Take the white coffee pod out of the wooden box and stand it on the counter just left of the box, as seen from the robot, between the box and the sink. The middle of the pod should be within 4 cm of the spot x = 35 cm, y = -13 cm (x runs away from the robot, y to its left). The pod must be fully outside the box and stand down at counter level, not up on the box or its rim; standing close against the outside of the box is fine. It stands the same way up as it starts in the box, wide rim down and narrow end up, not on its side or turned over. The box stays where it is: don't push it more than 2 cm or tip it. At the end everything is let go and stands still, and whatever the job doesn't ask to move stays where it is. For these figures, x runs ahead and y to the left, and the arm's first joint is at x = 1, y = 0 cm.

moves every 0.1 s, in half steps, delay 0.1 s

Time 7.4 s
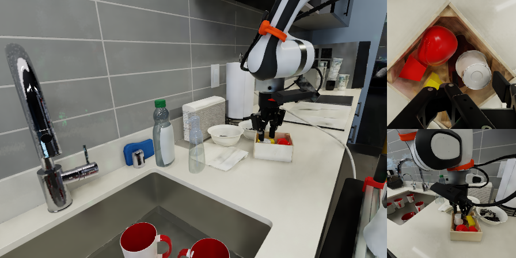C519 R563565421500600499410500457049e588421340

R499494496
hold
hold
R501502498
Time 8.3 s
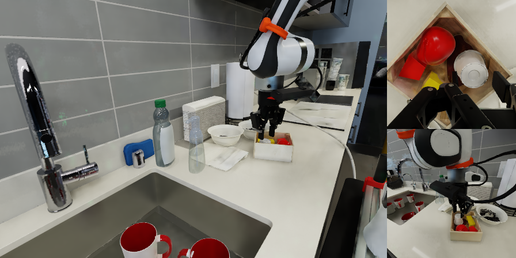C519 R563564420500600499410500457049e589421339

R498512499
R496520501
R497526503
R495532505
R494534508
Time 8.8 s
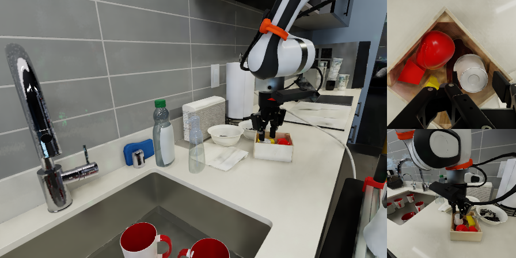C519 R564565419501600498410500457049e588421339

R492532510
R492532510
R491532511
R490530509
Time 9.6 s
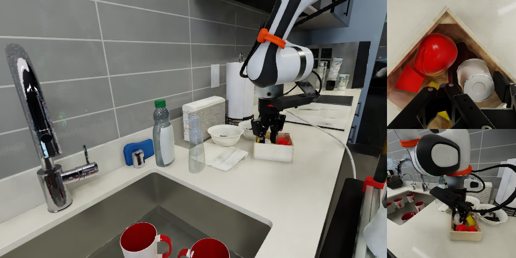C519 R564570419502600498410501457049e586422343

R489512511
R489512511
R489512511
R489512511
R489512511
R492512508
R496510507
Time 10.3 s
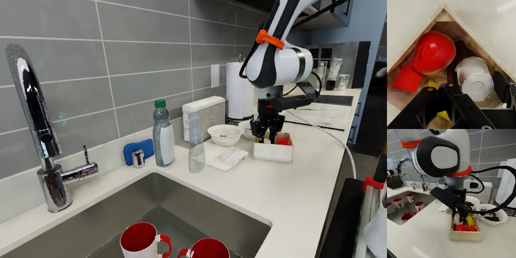C519 R563571419501600499409500458049e585422344

R500506506
R500500506
R500498506
R500498506
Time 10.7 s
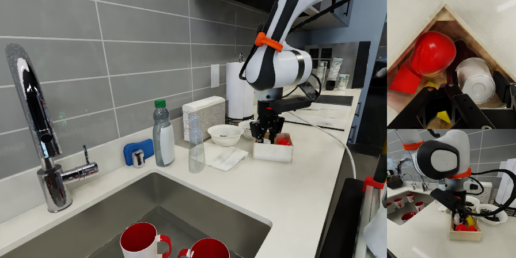C519 R563572419500600499409500458049e584423345

R500498506
R500498506
R500498506
R500498506
R500498506
R499498504
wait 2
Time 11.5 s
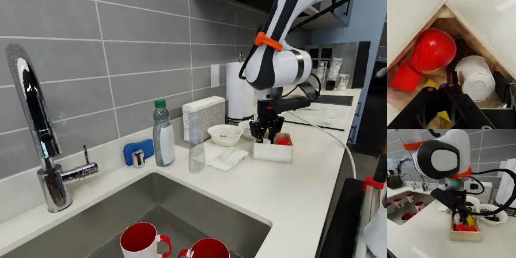C519 R563572420500600500410500457049e584423345

hold
hold
R502500501499500498476
R501500502499500498476
R502500499499500498480
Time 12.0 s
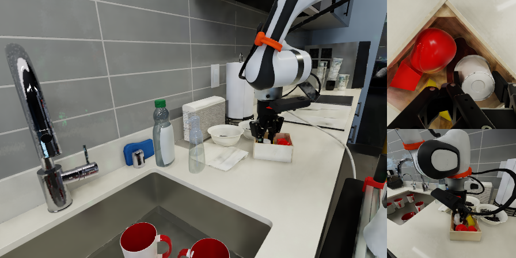C519 R563572420500600500410500457044e584423345

R502500499499500498483
R502500499499500498483
R502500499499500498483
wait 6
R504490499
R506480500
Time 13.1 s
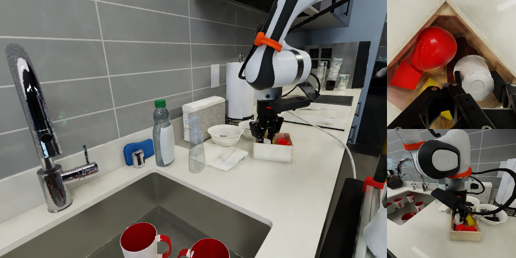C519 R563572420500600500410500457042e584423345

R504458499
R506438498
R505418496
R507406494
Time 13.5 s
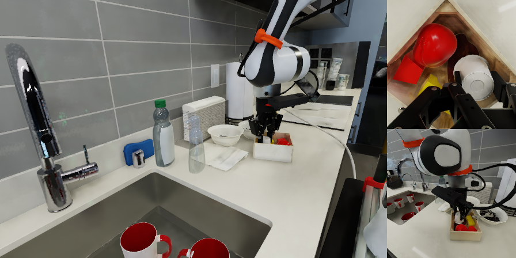C519 R562569421502600499410501456042e586422343

R508414492
R508428490
R509452489
R509472489
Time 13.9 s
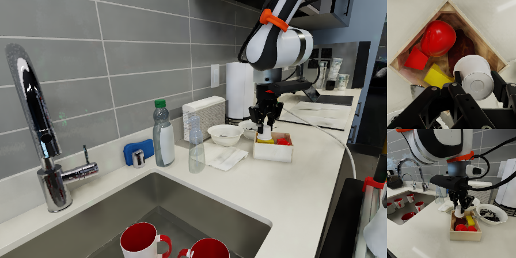C519 R562558422501600500410501456042e590420336

R509484489
R509490489
R508492490
R508492490
R508492490
R508492490
R508492490
R508492492
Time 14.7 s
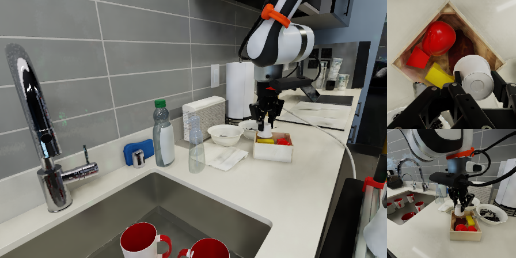C519 R562557421501600499410501457042e592419334

R506492492
R504494493
R502496491
R502498493
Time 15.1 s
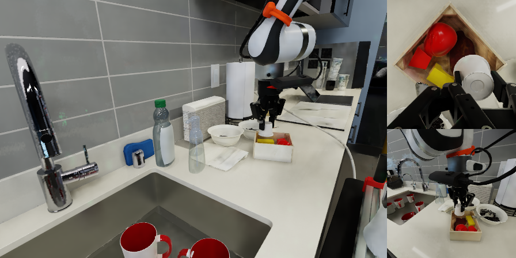C519 R563556421501600499410501457042e592419333

R500500494
R501500496
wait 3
R493498481
R486496464
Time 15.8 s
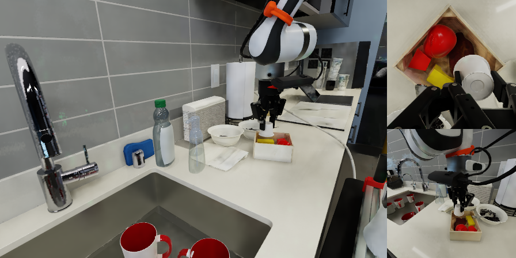C519 R563556420501600499410501457042e593419332

R473496439
R461496419
R464494429
R463502425
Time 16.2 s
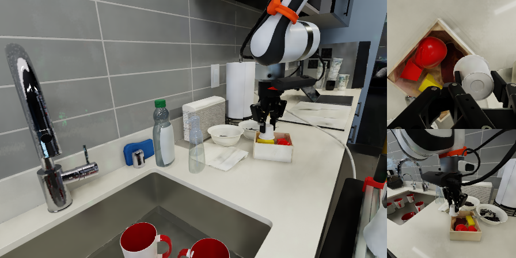C519 R561556413502600499410501457042e595418329

R464510423
R466516430
R471540446
R475558463
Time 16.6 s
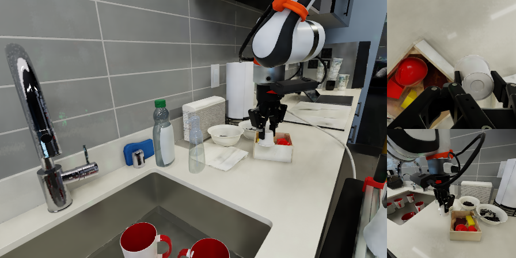C519 R557557402502600498410501457042e597418323

R481570476
R484558488
R485556498
R483550507
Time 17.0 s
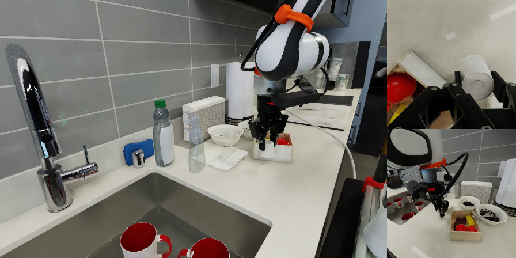C519 R556564397502600499410501457042e595418325

R484550509
R483548507
R483540507
R483536505
